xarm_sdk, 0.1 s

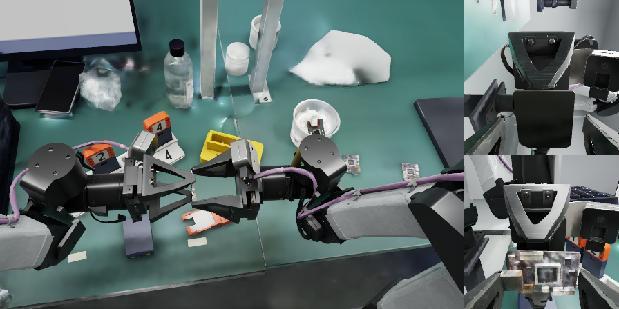R 239 -29 198, 7 100 0, 100 -7 0, 54. L 238 -9 201, -6 -100 -1, 0 -1 100, 56. Camera -1 -1 707, 49 -15 -86, -16 -98 8
right.set_servo_cartesian([238.8, -29.3, 198.2, -111.4, -89.7, 17.4])
right.set_gripper_position(514)
left.set_servo_cartesian([237.6, -8.7, 201.0, 90.7, 0.3, -3.7])
left.set_gripper_position(535)

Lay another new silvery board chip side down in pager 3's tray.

right.set_servo_cartesian([238.8, -29.4, 198.2, -120.9, -89.8, 26.9])
right.set_gripper_position(477)
left.set_gripper_position(296)
